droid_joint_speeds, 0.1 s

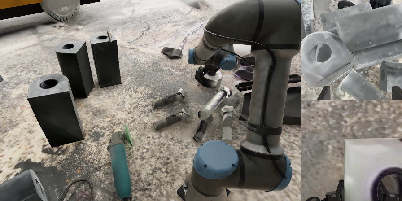R joints -138 -119 -100 -32 99 -22, 399 -960 80, 34 -15 -93, -42 -91 0, 47. L joints -45 -55 -111 -86 73 41, 368 455 415, 44 0 -90, 2 -100 1, 88. Camera -113 -16 713, 57 -54 -63, -69 -72 0

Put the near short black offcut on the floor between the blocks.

[0.00, 0.09, 0.06, -0.15, 0.00, 0.00, 0.91, 0.00, 0.00, 0.00, 0.00, 0.00, 0.00, 0.00]
